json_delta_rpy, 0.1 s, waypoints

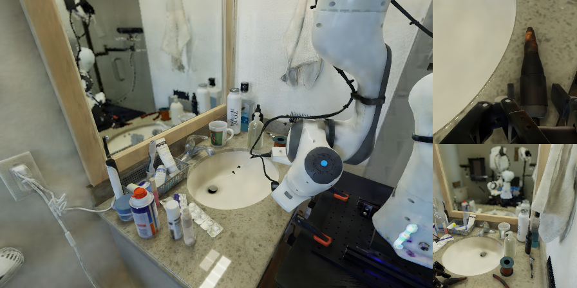R 304 20 22, 34 -54 -77, -83 -55 2, 46. Camera 115 596 524, 59 -65 -48, -75 -66 -2

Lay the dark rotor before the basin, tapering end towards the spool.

{"arm": {"position": {"x": 2.8, "y": 12.2, "z": 64.8}, "rotation": {"roll": 0.1, "pitch": -0.2, "yaw": -0.3}}}
